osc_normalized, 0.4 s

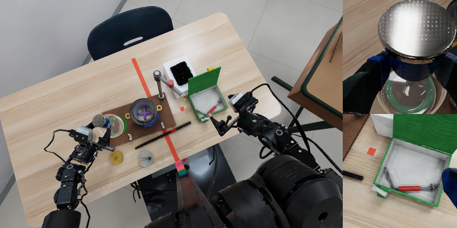R 206 -216 190, 75 24 -62, 31 -95 0, 92. L 331 194 139, 67 -63 -39, -68 -73 0, 41. Camera 144 1 770, 18 -8 -98, -41 -91 0

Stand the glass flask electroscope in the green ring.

[0.000, 0.000, 0.000, 0.000, 0.000, 0.000, -1.00, -0.003, 0.003, -0.019, 0.003, 0.004, -0.003, 0.58]
